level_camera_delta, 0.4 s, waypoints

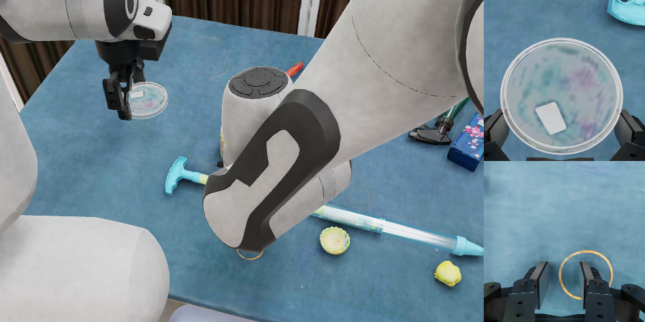R 17 703 427, 0 100 -1, -16 -1 -99, 26. L -199 610 651, 0 100 0, -15 0 -99, 82. Camera 722, 0 77 64, 100 0 0

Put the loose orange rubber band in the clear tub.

R499501502500500500474 L500500500500500500460
